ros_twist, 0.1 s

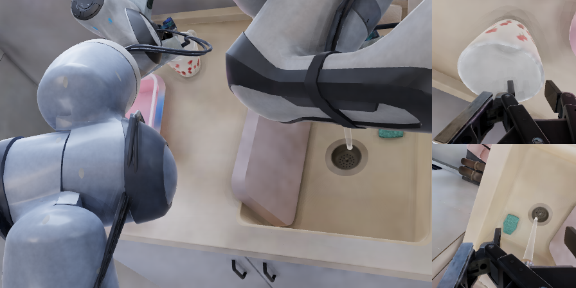R 424 -103 261, 2 -26 -97, 0 97 -26, 76. L 848 233 81, 45 -8 -89, -14 98 -16, 42. Camera 7 -13 856, 55 17 -81, -16 -94 -31

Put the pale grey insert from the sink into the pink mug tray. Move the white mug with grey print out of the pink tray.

right_twist: {linear: {x: 0.059, y: 0.091, z: -0.067}, angular: {x: -0.09, y: 0.07, z: -0.17}}
right_gripper: {position: 0.070}
left_twist: {linear: {x: -0.082, y: 0.090, z: 0.089}, angular: {x: 0.07, y: 0.08, z: -0.12}}
left_gripper: {position: 0.042}
